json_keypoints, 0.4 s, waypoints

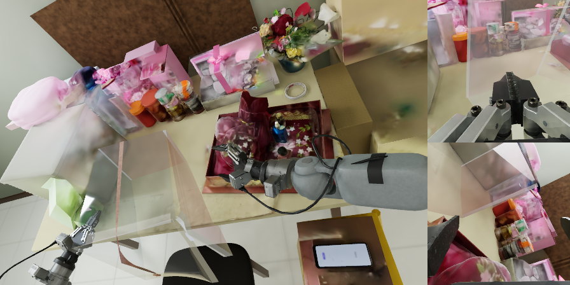R 573 226 225, 48 87 -9, 46 -16 88, 100. L 495 696 197, 92 -35 -15, -35 -94 -1, 0. Camera 147 -38 862, 59 32 -75, -2 -92 -40
{"right": {"points": [514.9, 121.9, 235.9, 545.6, 236.2, 172.4, 600.4, 216.6, 277.8]}, "left": {"points": [384.4, 738.2, 215.0, 491.8, 687.0, 196.7, 498.9, 705.7, 196.9]}}

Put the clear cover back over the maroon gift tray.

{"right": {"points": [533.6, 204.1, 204.1, 559.0, 315.9, 134.3, 595.0, 314.6, 249.1]}, "left": {"points": [384.6, 738.2, 215.5, 492.0, 686.9, 197.2, 499.1, 705.6, 197.4]}}
